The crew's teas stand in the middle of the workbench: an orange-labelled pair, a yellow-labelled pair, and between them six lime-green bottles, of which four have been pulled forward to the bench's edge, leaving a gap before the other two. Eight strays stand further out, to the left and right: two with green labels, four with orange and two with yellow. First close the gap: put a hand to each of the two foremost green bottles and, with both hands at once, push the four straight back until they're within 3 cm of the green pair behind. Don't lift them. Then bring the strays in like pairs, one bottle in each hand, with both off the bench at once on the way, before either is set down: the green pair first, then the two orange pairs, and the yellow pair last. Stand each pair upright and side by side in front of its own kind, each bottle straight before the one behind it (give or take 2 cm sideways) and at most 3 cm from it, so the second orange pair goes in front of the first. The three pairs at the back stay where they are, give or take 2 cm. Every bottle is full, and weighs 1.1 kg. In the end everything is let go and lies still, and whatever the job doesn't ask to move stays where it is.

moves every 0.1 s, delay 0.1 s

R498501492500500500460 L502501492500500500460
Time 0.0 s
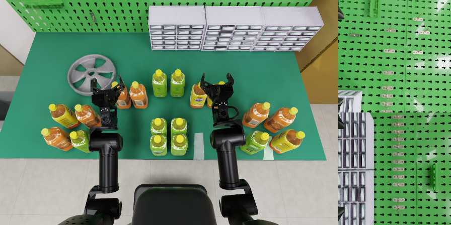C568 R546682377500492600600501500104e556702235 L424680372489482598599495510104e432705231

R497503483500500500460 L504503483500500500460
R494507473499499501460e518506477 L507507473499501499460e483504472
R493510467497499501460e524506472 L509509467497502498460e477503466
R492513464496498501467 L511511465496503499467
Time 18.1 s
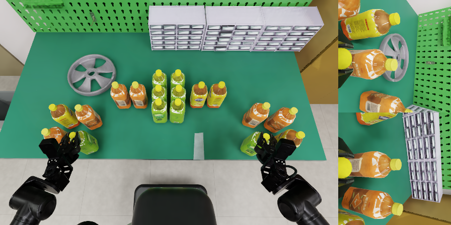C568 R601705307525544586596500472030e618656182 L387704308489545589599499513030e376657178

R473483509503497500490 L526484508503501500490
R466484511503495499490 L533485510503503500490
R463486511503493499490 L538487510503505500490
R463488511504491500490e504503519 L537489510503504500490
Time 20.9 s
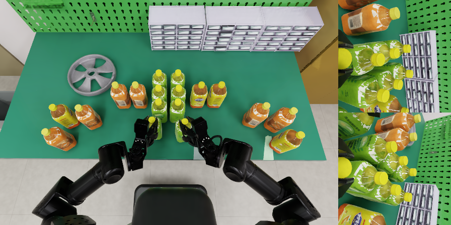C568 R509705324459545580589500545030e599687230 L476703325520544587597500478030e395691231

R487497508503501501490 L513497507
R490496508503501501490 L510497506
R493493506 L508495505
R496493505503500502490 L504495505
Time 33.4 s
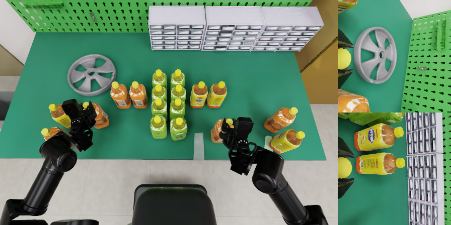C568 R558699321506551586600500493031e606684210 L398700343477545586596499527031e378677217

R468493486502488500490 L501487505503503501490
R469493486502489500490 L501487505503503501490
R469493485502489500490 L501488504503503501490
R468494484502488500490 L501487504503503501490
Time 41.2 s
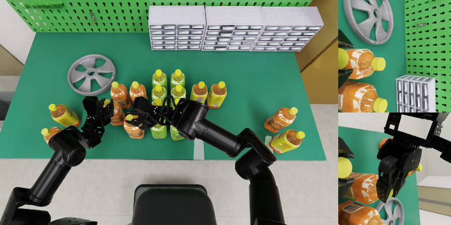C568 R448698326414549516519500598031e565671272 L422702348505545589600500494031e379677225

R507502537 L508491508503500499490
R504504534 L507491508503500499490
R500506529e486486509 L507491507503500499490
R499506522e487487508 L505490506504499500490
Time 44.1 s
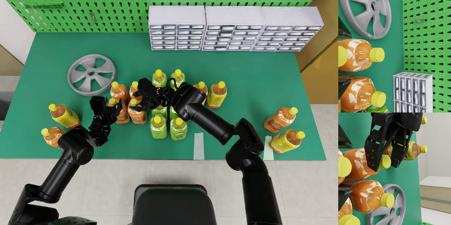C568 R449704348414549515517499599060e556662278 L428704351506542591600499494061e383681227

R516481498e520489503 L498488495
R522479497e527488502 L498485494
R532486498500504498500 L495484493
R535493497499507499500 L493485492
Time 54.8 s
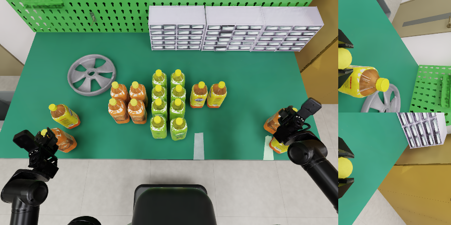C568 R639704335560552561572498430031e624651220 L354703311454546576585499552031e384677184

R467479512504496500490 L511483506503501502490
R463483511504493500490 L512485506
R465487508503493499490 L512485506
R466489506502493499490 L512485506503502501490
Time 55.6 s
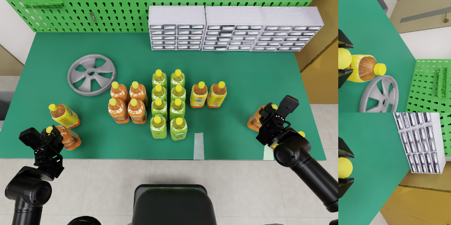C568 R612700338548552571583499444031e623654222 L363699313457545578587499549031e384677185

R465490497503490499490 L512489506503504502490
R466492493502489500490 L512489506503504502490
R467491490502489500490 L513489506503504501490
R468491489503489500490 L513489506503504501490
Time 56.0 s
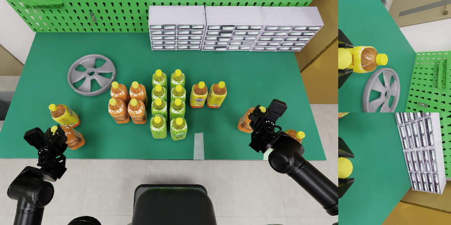C568 R598700335537552577590499457031e624653221 L368699313461545580590499544031e384676185

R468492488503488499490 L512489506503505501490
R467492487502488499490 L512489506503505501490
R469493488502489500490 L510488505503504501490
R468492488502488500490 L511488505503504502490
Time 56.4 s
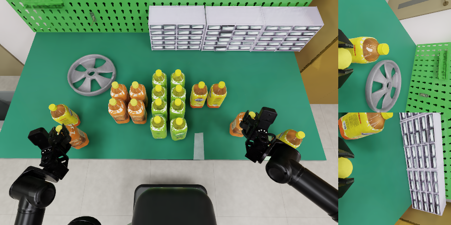C568 R585700329524551582596499472031e625649218 L373699314466545583592499538031e384676184

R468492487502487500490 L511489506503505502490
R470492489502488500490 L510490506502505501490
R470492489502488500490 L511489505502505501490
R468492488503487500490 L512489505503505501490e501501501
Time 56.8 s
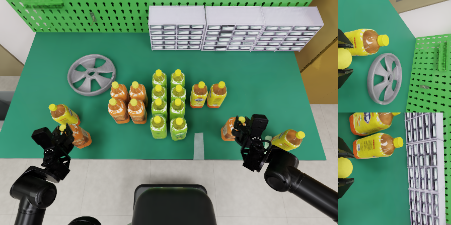C568 R572700323510552585599500489031e626645217 L378699315472545585595499532031e383675184

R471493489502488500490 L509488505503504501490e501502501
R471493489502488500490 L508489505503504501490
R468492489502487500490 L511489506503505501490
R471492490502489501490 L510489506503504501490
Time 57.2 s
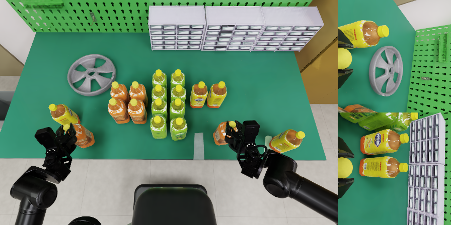C568 R561700318495551586600499507031e627643216 L382699315477545586597499526031e383675184

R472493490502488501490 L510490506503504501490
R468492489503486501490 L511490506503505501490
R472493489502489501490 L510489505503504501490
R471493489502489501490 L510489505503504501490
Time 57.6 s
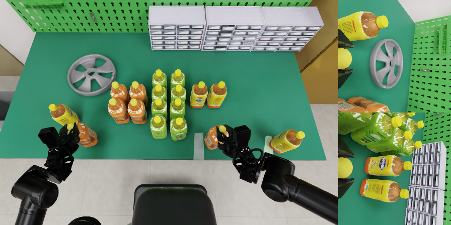C568 R549699312479551583597500524031e627643216 L386699316482545588598499520031e382674184

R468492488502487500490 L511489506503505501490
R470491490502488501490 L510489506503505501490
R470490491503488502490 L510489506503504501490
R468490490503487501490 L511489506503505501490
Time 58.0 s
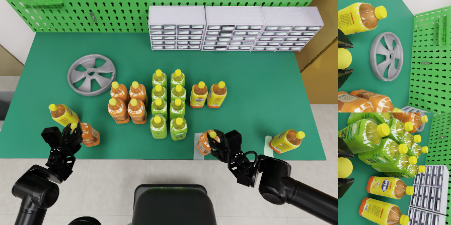C568 R538700307466552578592500540031e626645217 L390699317487545588599499514031e381673185

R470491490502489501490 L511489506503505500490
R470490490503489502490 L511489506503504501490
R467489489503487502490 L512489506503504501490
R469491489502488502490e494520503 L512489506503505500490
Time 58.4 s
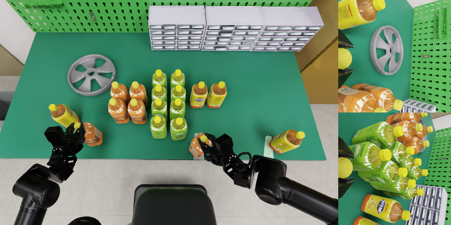C568 R527700301453552572584500555031e625650218 L394699317493545589600499509031e381673186

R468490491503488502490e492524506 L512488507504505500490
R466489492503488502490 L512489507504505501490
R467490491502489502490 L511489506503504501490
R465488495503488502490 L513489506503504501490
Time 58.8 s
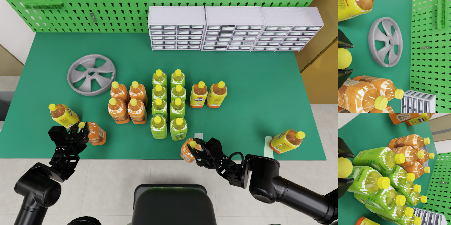C568 R515700296442552562573501568031e621659221 L398699318499545589600499502031e380672187

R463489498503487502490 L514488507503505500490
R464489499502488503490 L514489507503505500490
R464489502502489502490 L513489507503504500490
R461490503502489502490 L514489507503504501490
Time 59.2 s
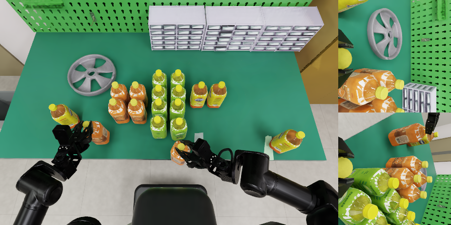C568 R502700293432552551560501580031e615668228 L403699319504545589600499496031e378671188

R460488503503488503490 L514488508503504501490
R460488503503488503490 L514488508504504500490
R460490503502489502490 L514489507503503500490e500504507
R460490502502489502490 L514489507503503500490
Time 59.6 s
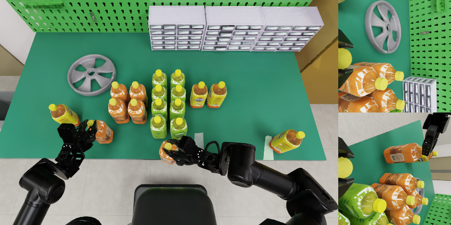C568 R488700294424552540547501588031e605676239 L408699320508545589600499491031e377671191

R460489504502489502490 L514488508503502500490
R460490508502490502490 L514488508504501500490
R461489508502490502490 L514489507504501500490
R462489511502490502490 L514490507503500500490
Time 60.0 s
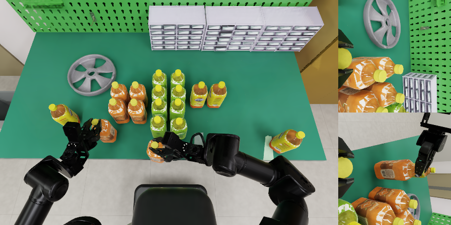C568 R474700295419551528533501594031e594679250 L413699322510545589599499490031e377673194

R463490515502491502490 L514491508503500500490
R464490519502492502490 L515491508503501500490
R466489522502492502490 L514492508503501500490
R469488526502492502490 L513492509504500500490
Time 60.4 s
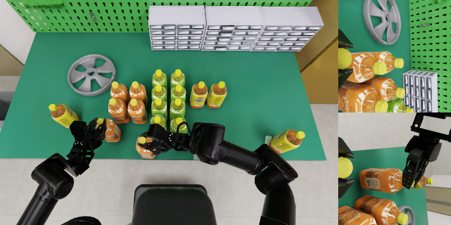C568 R461701300416552518521501598031e583678260 L418700323510545589599499489031e378674197

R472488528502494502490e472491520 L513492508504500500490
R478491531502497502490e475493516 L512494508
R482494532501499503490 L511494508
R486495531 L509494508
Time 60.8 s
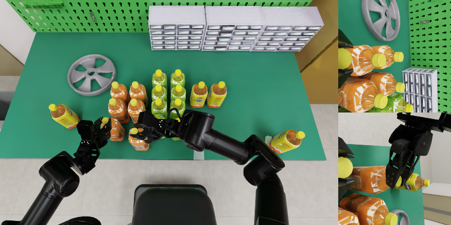C568 R452701311415552512515501599031e573675267 L423702324510545589599499489031e378676200

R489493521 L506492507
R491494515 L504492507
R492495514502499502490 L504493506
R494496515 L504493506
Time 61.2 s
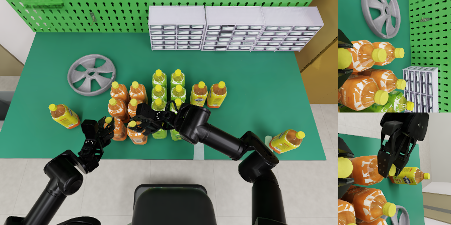C568 R450703319415551512515501599031e569674269 L426703325510545589599499489031e379677202

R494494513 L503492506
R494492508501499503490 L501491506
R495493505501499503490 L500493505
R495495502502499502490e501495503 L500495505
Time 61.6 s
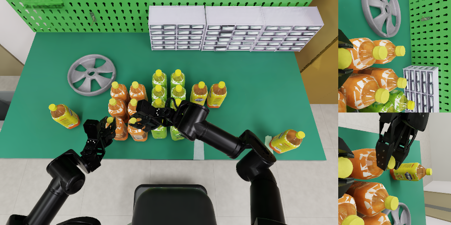C568 R450706323415552513515501599031e567673270 L427704326511544589599499489031e379678203

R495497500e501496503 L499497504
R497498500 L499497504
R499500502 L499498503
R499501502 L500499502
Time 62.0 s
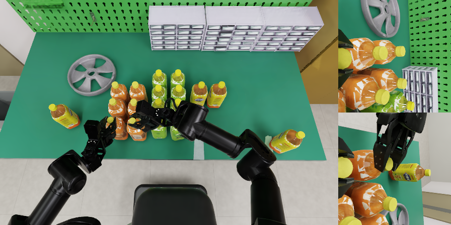C568 R449706323414550513515500599031e567673271 L427705326510543590599499489031e380679202

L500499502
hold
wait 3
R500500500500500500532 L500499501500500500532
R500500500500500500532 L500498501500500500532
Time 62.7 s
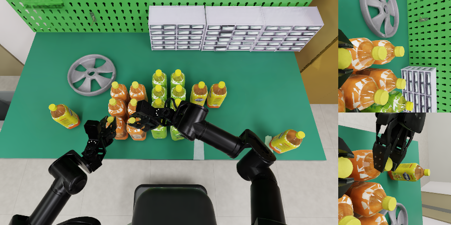C568 R448706324414550513514500599032e567673271 L427705327510542590599499489032e380679202

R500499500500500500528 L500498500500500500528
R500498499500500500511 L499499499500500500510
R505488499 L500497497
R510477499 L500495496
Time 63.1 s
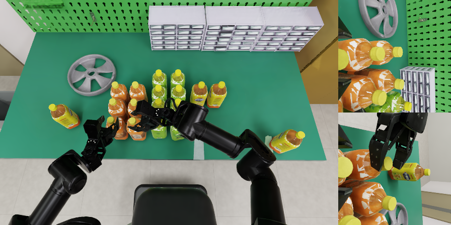C568 R449706323414550513514500599061e568672271 L427704327510541590599499489061e380679202

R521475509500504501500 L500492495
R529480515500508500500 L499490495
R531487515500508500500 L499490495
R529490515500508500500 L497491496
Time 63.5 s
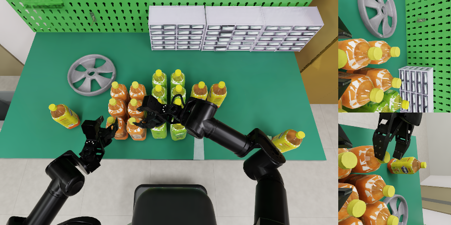C568 R457698327415550518521500598061e573670270 L427701326510541590599498489061e379678202

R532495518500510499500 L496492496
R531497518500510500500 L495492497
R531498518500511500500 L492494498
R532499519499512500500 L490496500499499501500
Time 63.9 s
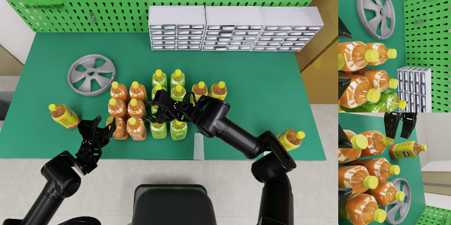C568 R469696334419550530534500594061e580670268 L425697325510541590599498489061e378676201

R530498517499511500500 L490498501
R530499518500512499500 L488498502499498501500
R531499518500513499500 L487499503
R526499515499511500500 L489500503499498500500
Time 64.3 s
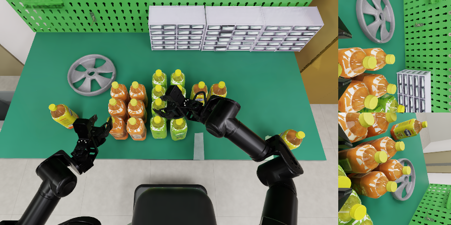C568 R481696341426551543550500587061e585671264 L421696325508542590600499491061e377675200

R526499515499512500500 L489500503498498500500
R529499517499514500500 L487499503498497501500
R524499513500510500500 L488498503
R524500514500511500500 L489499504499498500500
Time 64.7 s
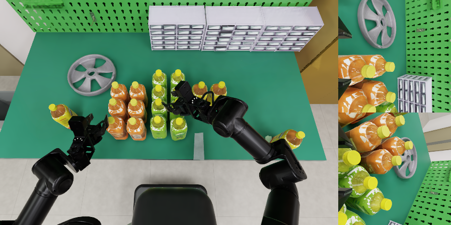C568 R492696348435552555564500576061e587672262 L416695327505543590600499494061e377674201

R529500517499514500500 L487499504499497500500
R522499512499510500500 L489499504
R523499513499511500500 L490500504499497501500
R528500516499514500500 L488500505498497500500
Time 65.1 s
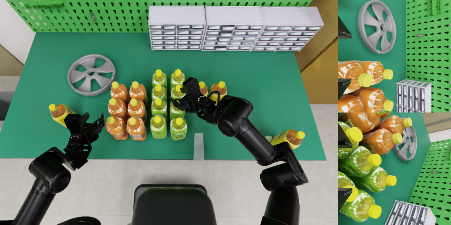C568 R502696354445553565576500565061e589674260 L412695328502544590600499498061e377674202

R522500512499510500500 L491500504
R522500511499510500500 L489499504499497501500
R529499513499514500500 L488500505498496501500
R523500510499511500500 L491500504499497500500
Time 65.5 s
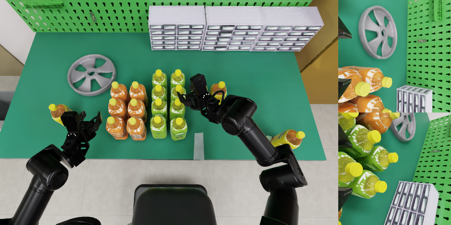C568 R512695359458554573586500550061e589675259 L408694330498545589600499503061e376674204

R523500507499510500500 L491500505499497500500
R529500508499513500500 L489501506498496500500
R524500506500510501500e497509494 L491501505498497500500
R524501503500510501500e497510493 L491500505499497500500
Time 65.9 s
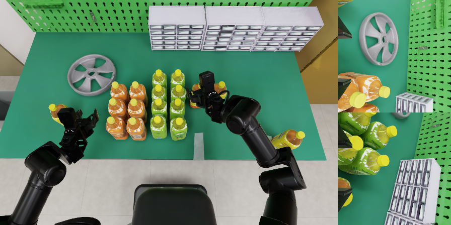C568 R523695363471554579594499535061e588677257 L404694332494547588600499508061e376674206

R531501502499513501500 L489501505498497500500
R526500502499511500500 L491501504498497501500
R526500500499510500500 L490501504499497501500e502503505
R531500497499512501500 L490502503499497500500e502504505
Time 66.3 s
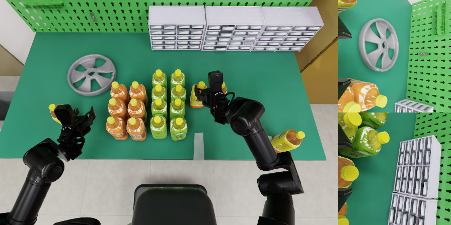C568 R534696364484555582598499519061e588680254 L400694334490548587599499512061e376674208

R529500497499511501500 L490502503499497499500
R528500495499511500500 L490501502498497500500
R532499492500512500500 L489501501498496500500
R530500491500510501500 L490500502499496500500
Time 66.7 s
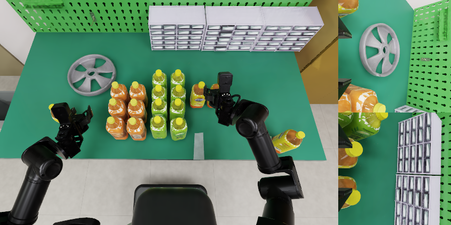C568 R546696362498556583600500503061e589682251 L396694335486549586599499517061e376675210

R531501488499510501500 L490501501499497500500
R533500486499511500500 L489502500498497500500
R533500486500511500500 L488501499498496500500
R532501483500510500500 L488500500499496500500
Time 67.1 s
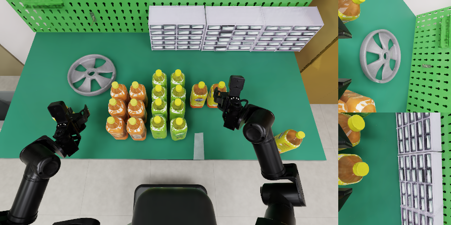C568 R559696358511556582599500487061e591685245 L392695336482551584598499522061e376675211

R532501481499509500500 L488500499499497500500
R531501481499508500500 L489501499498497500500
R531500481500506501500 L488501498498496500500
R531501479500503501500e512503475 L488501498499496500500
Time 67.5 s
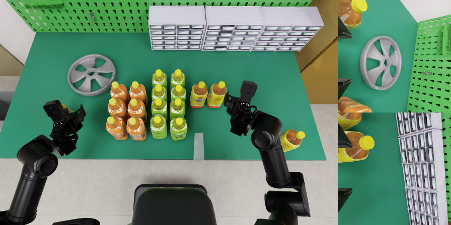C568 R571696351520557580597500475061e595686238 L387695335478552583596499527061e376675211

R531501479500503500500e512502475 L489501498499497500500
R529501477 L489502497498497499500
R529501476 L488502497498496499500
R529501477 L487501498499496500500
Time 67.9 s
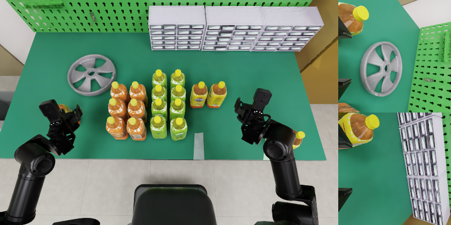C568 R582696342523557579596501472061e600687228 L383695335474553581595499531061e376674211

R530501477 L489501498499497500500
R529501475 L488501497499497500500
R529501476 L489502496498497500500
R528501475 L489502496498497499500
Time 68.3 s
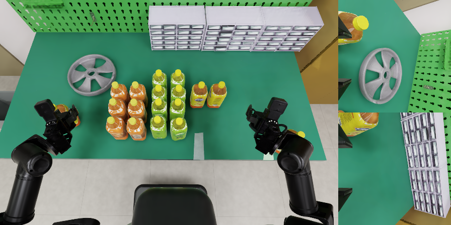C568 R594696333523557579596501472061e606684216 L378695334471554579593499535061e376674211

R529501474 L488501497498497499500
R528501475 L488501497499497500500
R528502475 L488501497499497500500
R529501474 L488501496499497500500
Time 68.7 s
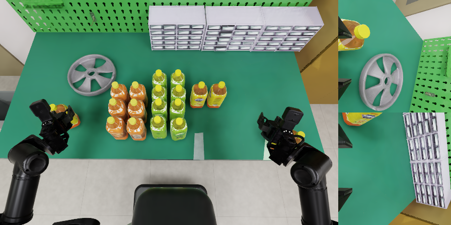C568 R604696324523557579596501472061e609681204 L374695333468555577592499539061e376674211

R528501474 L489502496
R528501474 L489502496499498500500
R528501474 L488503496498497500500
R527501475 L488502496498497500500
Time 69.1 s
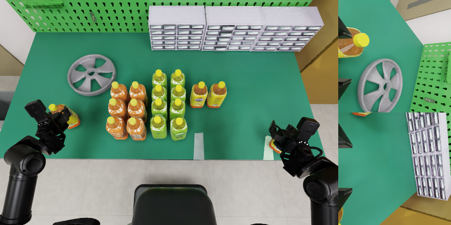C568 R615696314522557579596501472061e609679193 L369695332465556575591499542061e375674210

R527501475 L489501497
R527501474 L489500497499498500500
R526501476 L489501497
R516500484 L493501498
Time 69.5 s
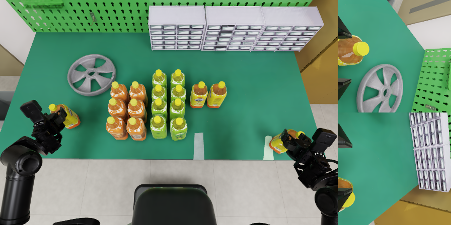C568 R625697305523556579596501472061e607677183 L365695331463557574589499545061e375673210

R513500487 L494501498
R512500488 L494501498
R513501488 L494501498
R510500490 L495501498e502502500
